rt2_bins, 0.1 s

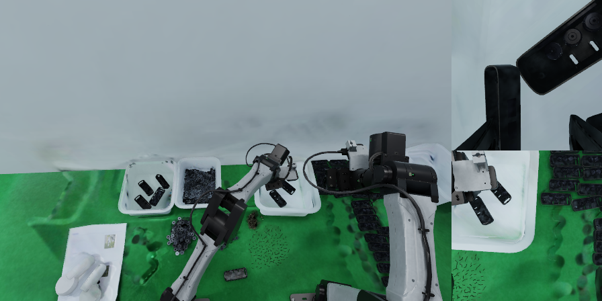R 274 -273 306, 49 1 -87, -1 -100 -1, 98. L 447 -144 41, 31 -29 -90, -95 -12 -29, 50. Camera -55 77 884, 62 -2 -78, -4 -100 -1

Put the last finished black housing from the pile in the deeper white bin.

0 128 128 128 128 128 128 0 117 134 150 126 126 128 101
